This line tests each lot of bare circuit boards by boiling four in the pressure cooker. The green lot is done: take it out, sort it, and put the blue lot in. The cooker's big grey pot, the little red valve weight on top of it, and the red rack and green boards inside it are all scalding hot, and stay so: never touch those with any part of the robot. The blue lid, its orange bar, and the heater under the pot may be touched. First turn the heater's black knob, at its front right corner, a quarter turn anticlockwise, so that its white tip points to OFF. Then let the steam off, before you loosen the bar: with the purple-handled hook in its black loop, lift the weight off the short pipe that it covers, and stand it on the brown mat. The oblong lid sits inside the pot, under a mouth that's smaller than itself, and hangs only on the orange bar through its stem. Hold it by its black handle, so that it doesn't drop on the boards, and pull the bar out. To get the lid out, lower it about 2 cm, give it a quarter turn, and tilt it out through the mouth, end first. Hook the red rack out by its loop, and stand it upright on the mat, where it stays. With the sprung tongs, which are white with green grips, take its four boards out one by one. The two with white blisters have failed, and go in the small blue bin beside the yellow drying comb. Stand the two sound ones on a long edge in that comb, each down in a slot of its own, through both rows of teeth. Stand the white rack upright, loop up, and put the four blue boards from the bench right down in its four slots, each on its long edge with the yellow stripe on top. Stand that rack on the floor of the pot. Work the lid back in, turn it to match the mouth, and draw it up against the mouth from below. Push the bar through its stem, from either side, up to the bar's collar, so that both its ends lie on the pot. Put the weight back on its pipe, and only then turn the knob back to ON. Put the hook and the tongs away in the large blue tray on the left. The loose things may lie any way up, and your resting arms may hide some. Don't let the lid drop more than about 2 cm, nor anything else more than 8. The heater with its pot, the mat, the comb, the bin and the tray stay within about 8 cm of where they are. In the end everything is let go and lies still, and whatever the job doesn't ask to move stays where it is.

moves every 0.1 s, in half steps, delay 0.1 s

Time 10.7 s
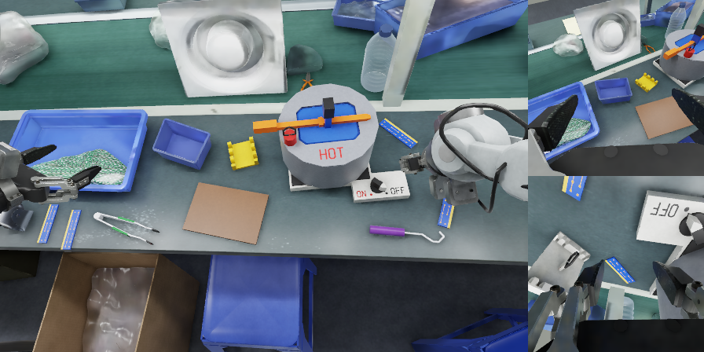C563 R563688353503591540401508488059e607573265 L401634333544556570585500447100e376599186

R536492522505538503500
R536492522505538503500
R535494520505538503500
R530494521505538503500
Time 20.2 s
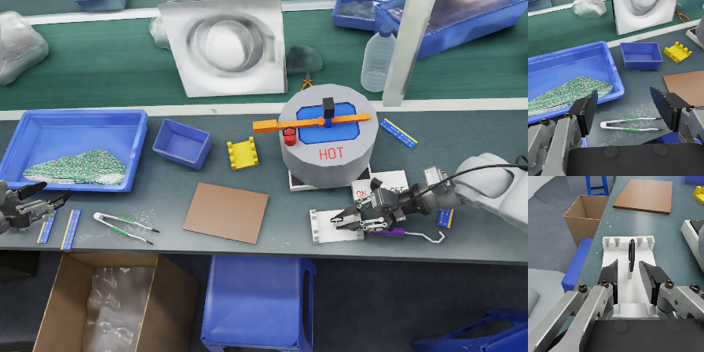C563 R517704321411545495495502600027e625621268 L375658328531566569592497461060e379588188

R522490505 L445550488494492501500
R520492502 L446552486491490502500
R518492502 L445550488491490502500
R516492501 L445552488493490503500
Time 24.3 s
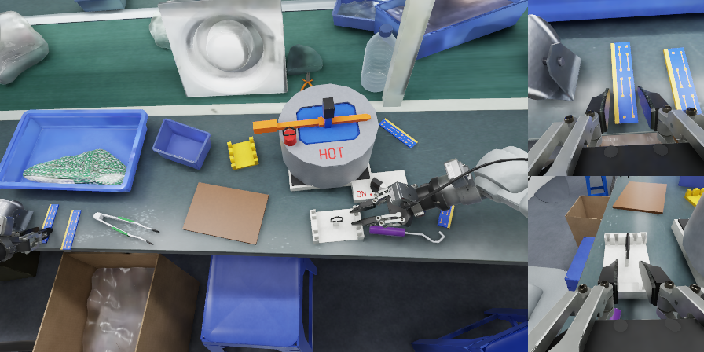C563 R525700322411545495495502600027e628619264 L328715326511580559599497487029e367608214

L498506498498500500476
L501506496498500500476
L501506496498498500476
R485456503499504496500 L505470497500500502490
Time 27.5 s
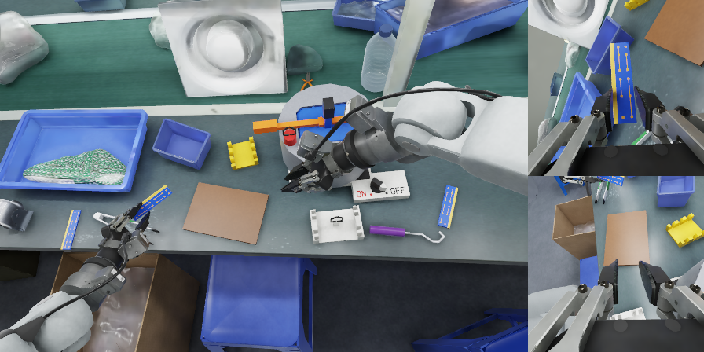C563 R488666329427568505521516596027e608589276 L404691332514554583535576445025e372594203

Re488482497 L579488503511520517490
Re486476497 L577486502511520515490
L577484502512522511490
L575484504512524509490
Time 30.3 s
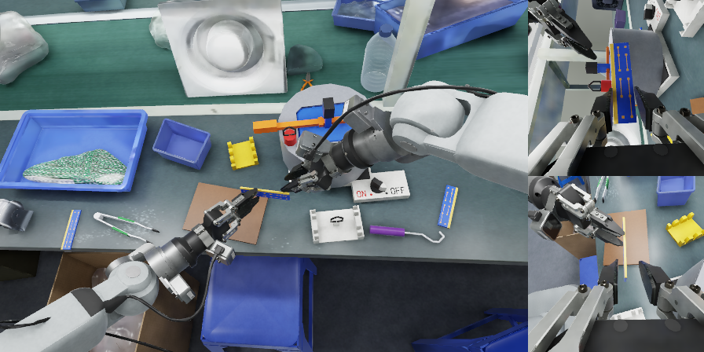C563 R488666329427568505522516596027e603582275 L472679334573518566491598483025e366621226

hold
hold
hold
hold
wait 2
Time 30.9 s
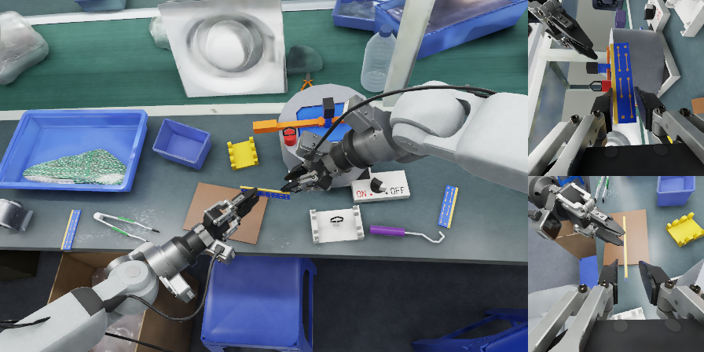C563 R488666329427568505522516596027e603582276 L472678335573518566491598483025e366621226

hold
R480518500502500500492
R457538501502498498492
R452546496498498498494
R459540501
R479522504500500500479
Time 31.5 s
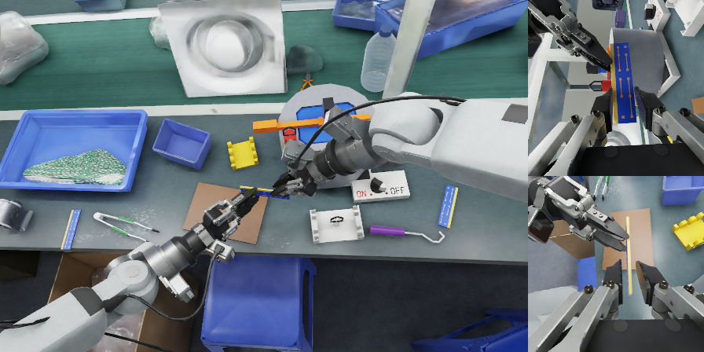C563 R481673329428569505521516597020e598584280 L472678335573518566491598483025e366621226

R492508500500500500480
R499498504502500500488
hold
hold
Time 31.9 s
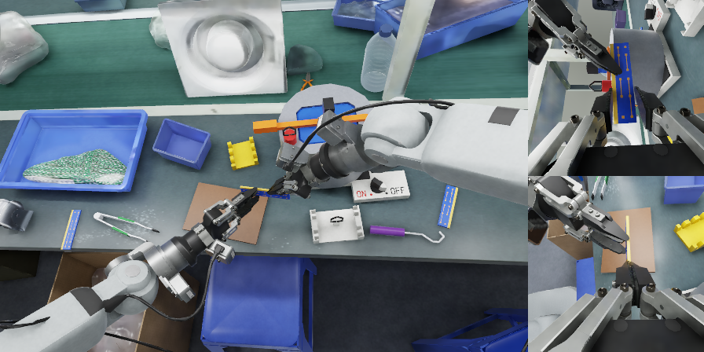C563 R479675329428569504521516597003e596585282 L472678335573518566491598483025e366621226

hold
L500502500500500500521
L500502500500500500521
L500502500500500500519
L500500500500500500507
hold
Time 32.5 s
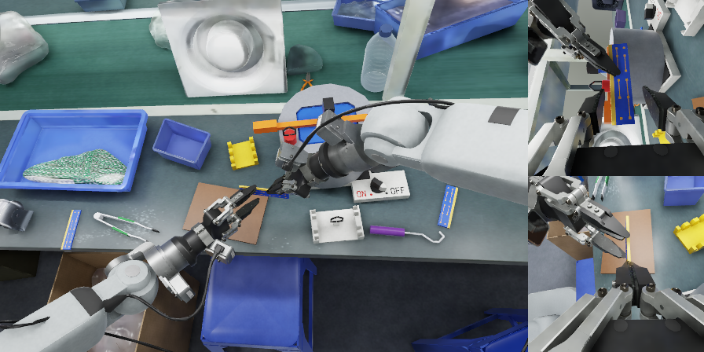C563 R479675329428569505521515597003e596585282 L472678335573518566491598483044e366621225

hold
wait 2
L484498486
L467496471
R526508493502496498497 L459498461
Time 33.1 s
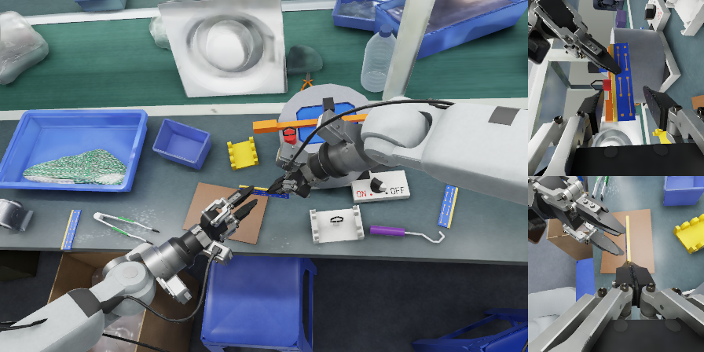C563 R479675329428569505521515597003e596585282 L471677334573518566491598484045e366620225

R552516485505492497497 L460498459
R566520479505490497497 L481498465482498496524
R562518477505488497497 L500500471467496491524
R562518477507488497497 L514492472464496486518
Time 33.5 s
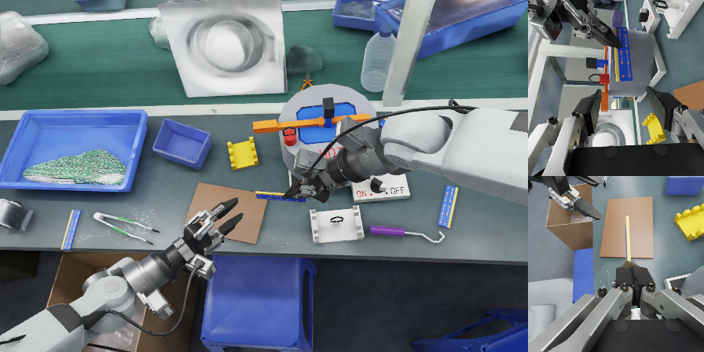C563 R489678326429570503515511598003e602585278 L463678326572522565493596475058e366610218

R564518477507488497497e543510472 L511490476464496486505
R565518475505488497497e543512472 L514492474466496489500
R560518476505488497497 L513490476466496489500
R560520476505488497497 L514490474466498489500
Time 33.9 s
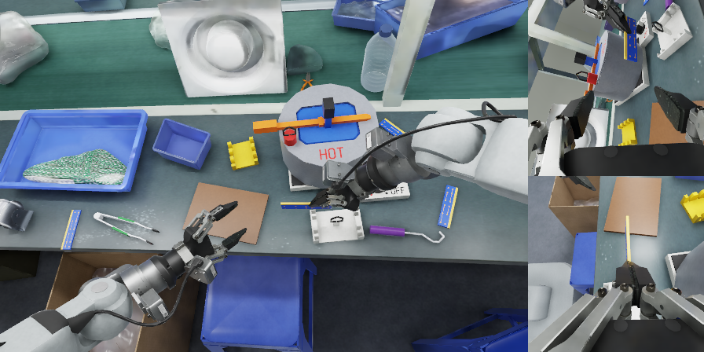C563 R502682323430572500507506600003e610587272 L465679321572533561503586449069e368604213

R562516478507488497497 L511490476466498489500
R562520478505490497497 L511490476466496489500
R558522480505490497497 L511490476466496487500
R534530485502494498497 L511492476466496489500
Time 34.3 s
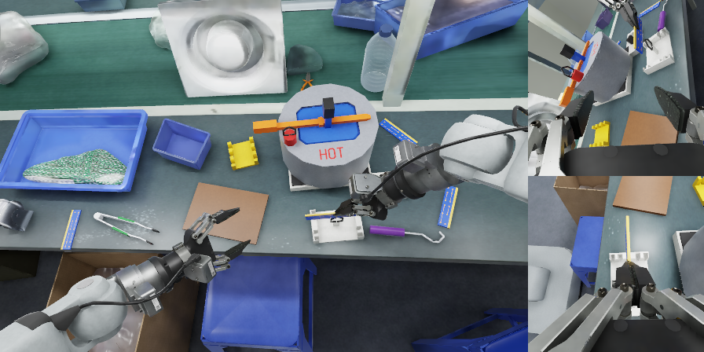C563 R515686319432573498499501600003e616588268 L466678316574542553512569429069e369599210

R514538493e512524503 L511494478466496489500
R504534493e507524508 L511492478466496489500
R499522496 L509494475464496488500
R498512502 L509494475466496489500
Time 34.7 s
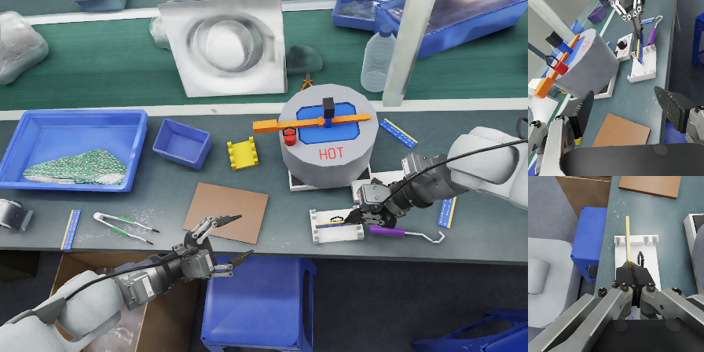C563 R519693317433574497497501600003e619592267 L468678311576548544521546414069e370596208

R498512502 L509494477466496489500
R498510502 L509494479468498489500
R498510500 L505494485473498490500
R500508500 L503496488479496493500
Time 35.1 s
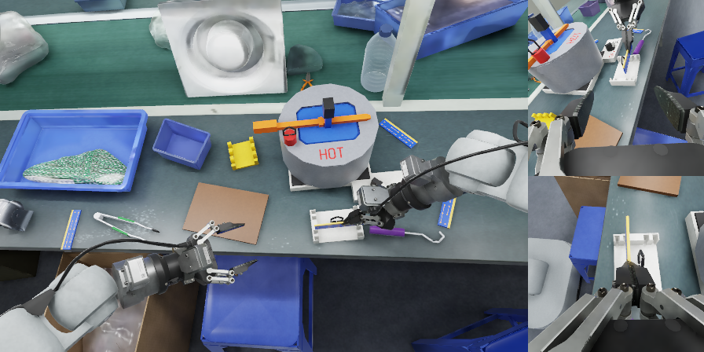C563 R518695317432574497497501600003e618593268 L470678306579551533526522406069e371595207

R500504500 L504498493488498497500
R500504500 L504498493491500496500
R500504500 L506498491485498495500
R500506500 L502498490483498494500
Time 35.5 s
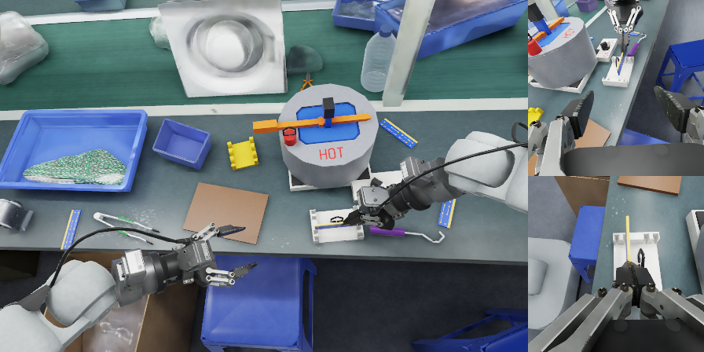C563 R518696317432574497497501600003e618593268 L471678303581552529528510404069e371595207

R500506500 L504496491485498495500
R500506500 L501498494489498496500
L503498497
hold
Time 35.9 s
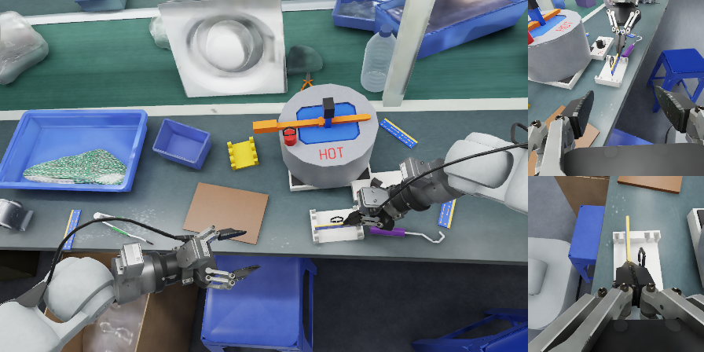C563 R518697317432574497497501600003e618593269 L471678301582552525529500404069e371595207

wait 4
R500508500502498498497 L472504506510504512491
R502516502505496497497 L444510513519508525491
R500522500 L431510518526510530493
R500526500 L431510518526510530500
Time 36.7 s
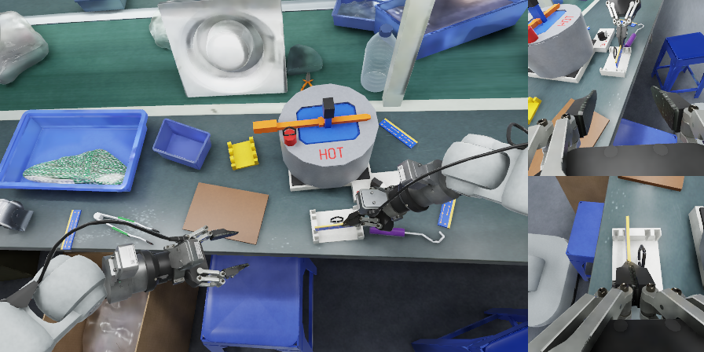C563 R518699318433574498495499600003e617594269 L464679303577558526524512404062e372592205

R497518497 L431510516524508530500
R493508496 L431510518524508530500
R492506498500500500508 L431510516526510530500
R497510497 L431510516525510528500
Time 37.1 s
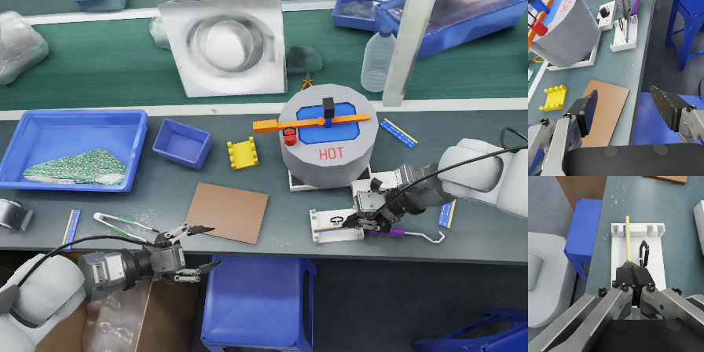C563 R518702318434575498495498600003e617595271 L450681306565568533512533406060e375588201

R498512498 L431512516525508528500
R500512500 L429512516524508530500
R500514500 L432512512524508530500
R502514500 L432510514525508528500
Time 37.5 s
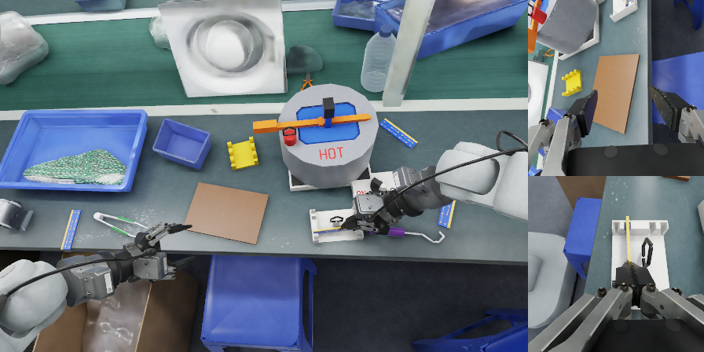C563 R518704317433575498495499600003e616596272 L436683310552574541496551414060e378584197

R502508500498500500514 L432512512525510528500
R502506498498500500506 L430512514524510530500
L432512514523508527500
L432510514523508527500
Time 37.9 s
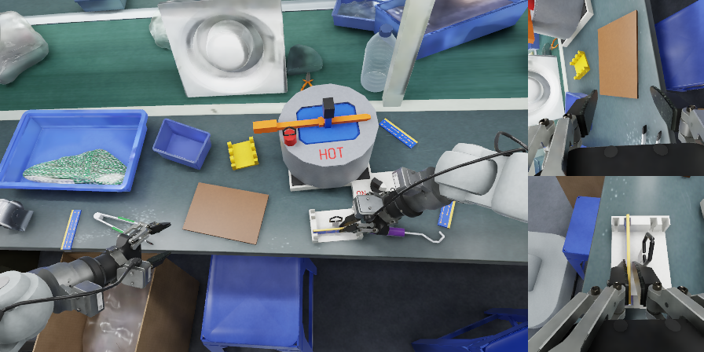C563 R518706318433575498495499600011e616597272 L422685313540576552477563425060e380583193

R500470500 L430512512520512529500
R500442500 L430512512516514528500
R499422504 L430512514513516527500
R498422500 L430512514509518526500
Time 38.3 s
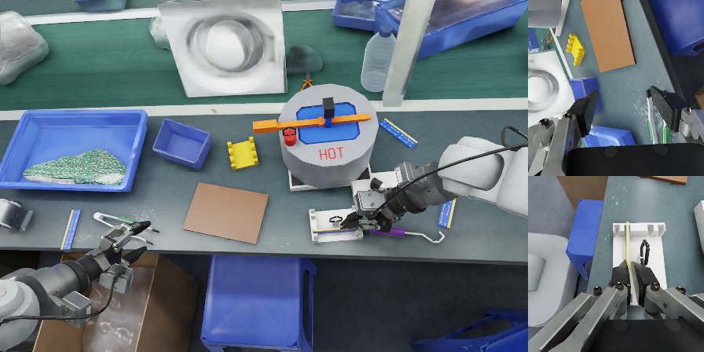C563 R518699317434575497495500600009e617594270 L408687316529575559457565438060e380584192

R498452500e515490479 L427512515504520528500
R496480499e510504490 L427512515500522527500
R497498495 L429510517498524526500
R499498496 L426510519498526528500
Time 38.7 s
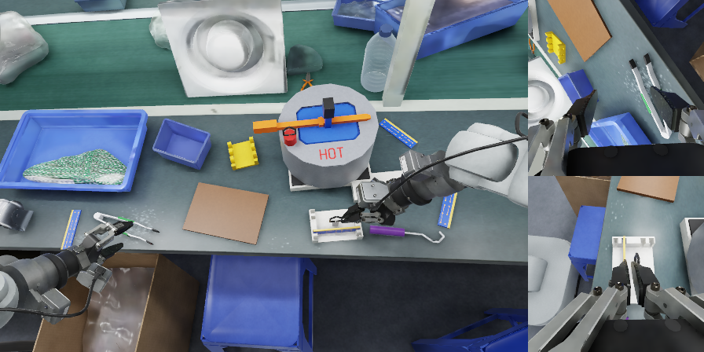C563 R518691318433575498495499600009e619592267 L395690318524580556435556448060e377586195

L426508519498526528500
L426508519497524526500
L427508517497524526500e490502537
L427508517498524528500e493494541
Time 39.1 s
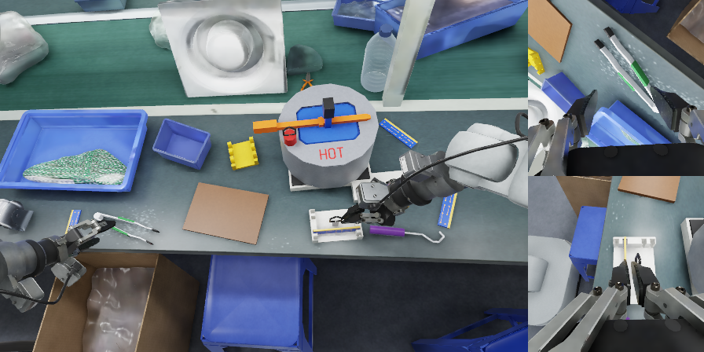C563 R518691318433574497495499600009e619592267 L382692322518585550417540461060e374590200

L427512515496524530500
L432514514496524528500
L431510518497524526500
L429510516497524526500e497492544
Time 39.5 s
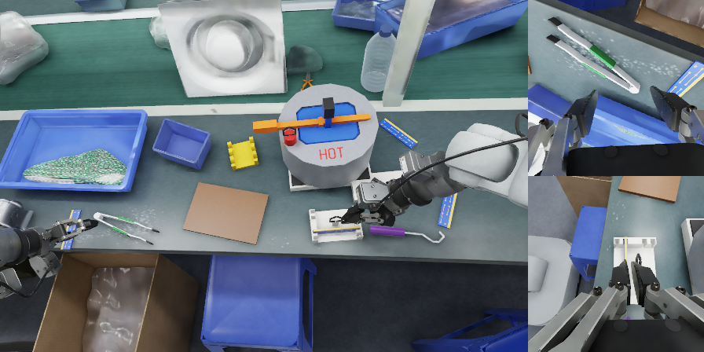C563 R518691317433574497495499600009e619592267 L368695324508589545405520477060e372591207

L457504511499514514500e506470538
L460508504497512516500
L456510505496516518500
L457506509497516516500e503484533
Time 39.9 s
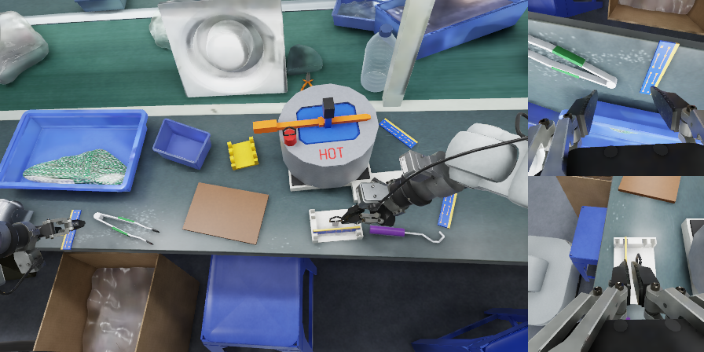C563 R518691317433574497495499600009e619592267 L358697326501590543401507489060e372590213

L474502505498508510500e511468533
L477504501498506510500
L479506502498508510500
L479504504498508508500e510476531
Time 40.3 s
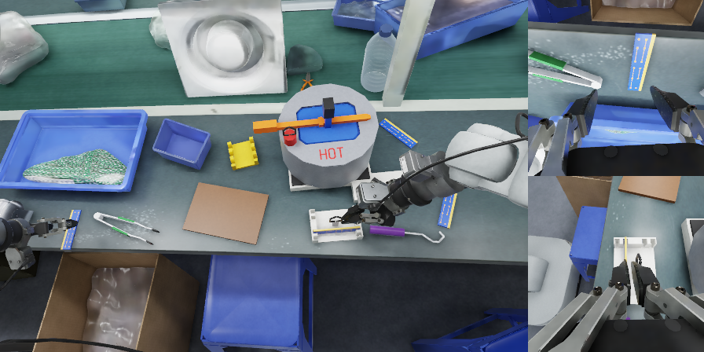C563 R518691317433574497495499600009e619592267 L353698328497591542400499496060e373587219

L483502504499506506500e515466536
L482504498496504507500
L488506497497504505500
L490502500499506504500e511480525
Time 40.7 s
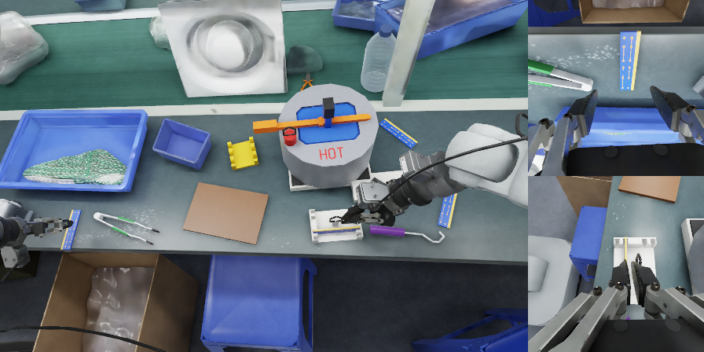C563 R518691317433574497495499600009e619592267 L349698328495591541400494500060e375583224

L489500502499504504500e514474530
L484502499497504505500
L492504500
L496500499
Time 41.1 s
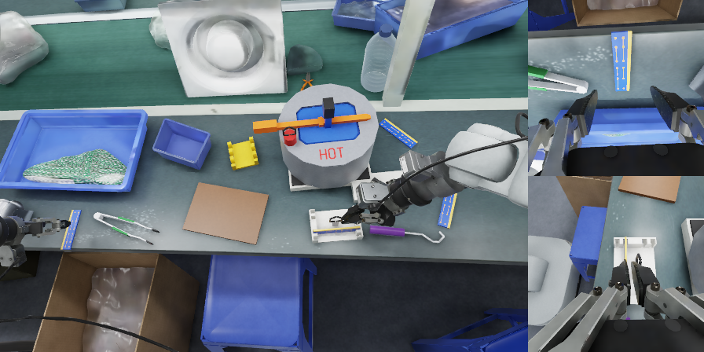C563 R518691317433574497495499600009e619592267 L347699329494591541400492503060e376580227

Le506490509
Le506488509
L499502496
hold
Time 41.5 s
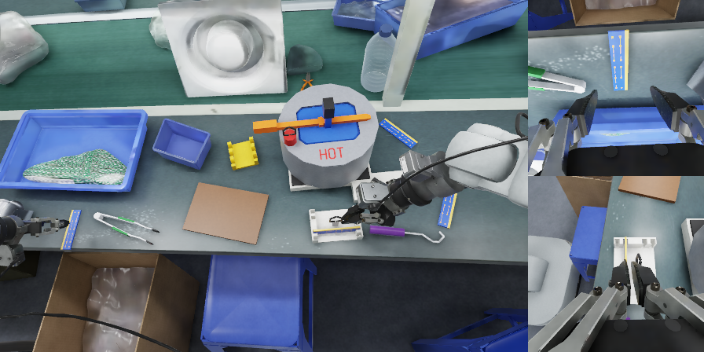C563 R518691317433574497495499600009e619592267 L347699329493591541400491504060e377579228

hold
hold
hold
L500520508500502502482
L503540517500502502482
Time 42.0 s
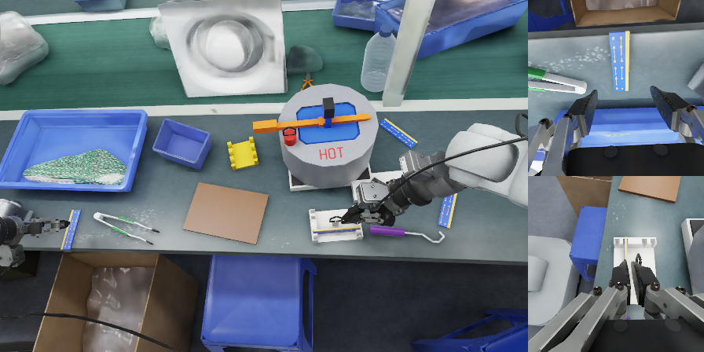C563 R518691317433574497495499600009e619592267 L347699329493591541400491504058e377580229

L506552520500504500487
L504548521e491528533
L500542520e495522534
L498540518
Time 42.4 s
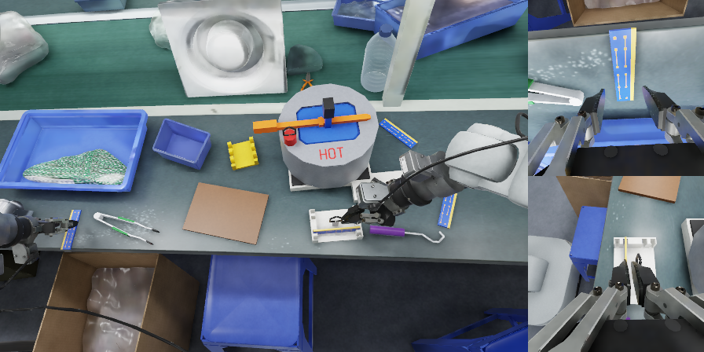C563 R518691317433574497495499600009e619592267 L348709333494591541401491506043e374586233

L499528512
L498516508
L497506505500500500460
L498506502500500500460e502498509
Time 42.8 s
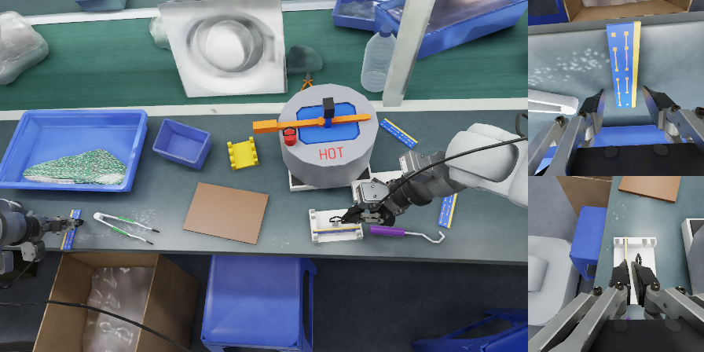C563 R518691317433574497495499600009e619592267 L348713335494591541401491506038e373589236

L497506497500500500467e504496509
L495506495500500502476
L497506493498500502476
L497506493498498502476
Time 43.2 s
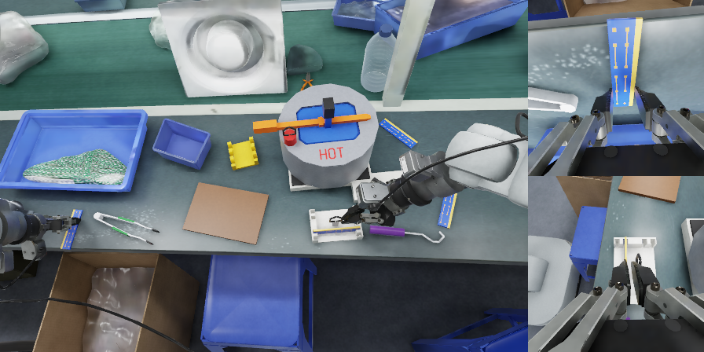C563 R518691317433574497495499600009e619592267 L348713336495591542401491507025e374588237

R491494502511492498500 L501476494498498500490
R483488504524486495500 L505446495498496498490
R479486502521486496500 L507442504
R476484499521482496500 L532458505504492489490
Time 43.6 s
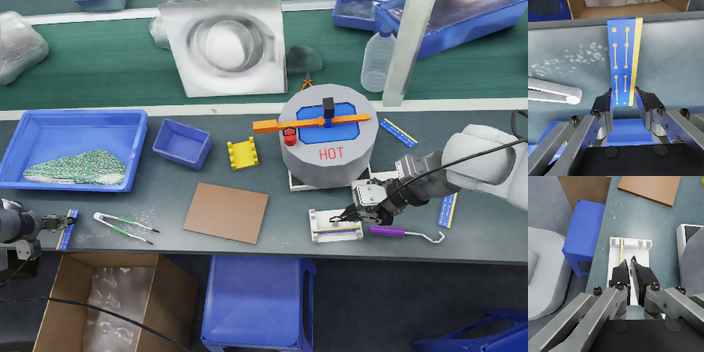C563 R517690318435576501489490599009e618590266 L348707335494591540400492505025e375585236

R474484505528480496500 L557476500503482476490e516468499
R469478503534478495500 L567480500504478472490e518468502
R469478500532478495500 L566484500502478474490
R468478497532476495519 L570490497502478474490
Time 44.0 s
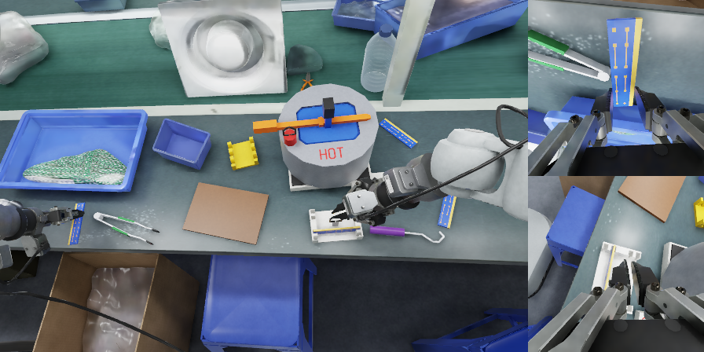C563 R513688320438578507478473594009e617587266 L357701336502590543400505493025e378579235

R469478502532476495519 L571486503503478474490
R469480500530476494513 L573486501504478472490e515476499
R471480500532476495500e494490499 L572486499504478472490e518472504
R471480500532478495500e496492499 L568490496502480474490
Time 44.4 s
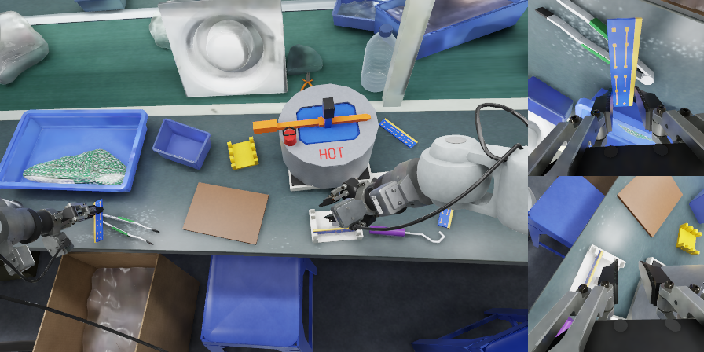C563 R508684321440578516459452578027e614582266 L373699336514587546407528475025e379577232

R469480500529478496500 L570492497502478472490
R471480500530478494500 L571486501502478472490
R471480500532478495500 L572486499502478472490
R471480500532478495500 L571484501504478470490
